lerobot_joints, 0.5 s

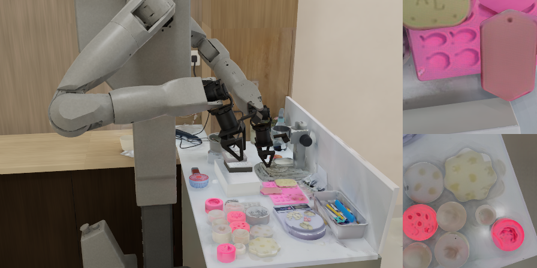R joints 49 -28 -20 141 -85 -54 -59, 255 -381 347, 39 -14 -91, -34 -94 0, 89. L joints 50 29 -97 -89 121 21 -60, 461 11 136, 17 -1 -99, -16 -99 -1, 81. Torso joints -54. Base. Camera -88 -1742 918, 15 93 -34, 99 -16 0
{"right_j1.pos": 49.2, "right_j2.pos": -27.8, "right_j3.pos": -19.9, "right_j4.pos": 141.2, "right_j5.pos": -84.7, "right_j6.pos": -54.4, "right_j7.pos": -59.3, "right_grip.pos": 99, "left_j1.pos": 50.3, "left_j2.pos": 29.2, "left_j3.pos": -97.0, "left_j4.pos": -88.9, "left_j5.pos": 120.6, "left_j6.pos": 21.5, "left_j7.pos": -59.7, "left_grip.pos": 90, "t1.pos": -54.0, "forward.pos": 0.0, "left.pos": 0.0, "turn_left.pos": 0.0}

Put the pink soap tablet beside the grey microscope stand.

{"right_j1.pos": 49.2, "right_j2.pos": -27.8, "right_j3.pos": -19.9, "right_j4.pos": 141.2, "right_j5.pos": -84.7, "right_j6.pos": -54.4, "right_j7.pos": -59.3, "right_grip.pos": 99, "left_j1.pos": 46.4, "left_j2.pos": 23.8, "left_j3.pos": -94.6, "left_j4.pos": -81.8, "left_j5.pos": 117.9, "left_j6.pos": 21.1, "left_j7.pos": -58.4, "left_grip.pos": 89, "t1.pos": -54.0, "forward.pos": 0.0, "left.pos": 0.0, "turn_left.pos": 0.0}
